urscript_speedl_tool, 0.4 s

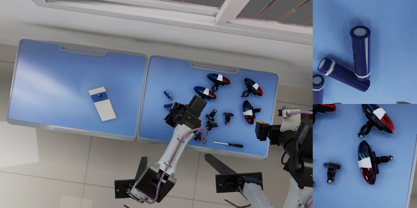R 411 912 -32, -1 87 48, 100 -1 4, 94. L 69 1160 8, -29 93 21, -57 1 -82, 33. Camera 1217, 0 100 4, 100 0 0

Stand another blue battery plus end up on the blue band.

speedl(in_tool([0.000, 0.000, 0.000, 0.00, 0.00, 0.00]), a=5) # right
rq_move(0) # right
speedl(in_tool([0.002, 0.001, 0.005, 0.00, 0.00, 0.00]), a=5) # left
rq_move(161) # left
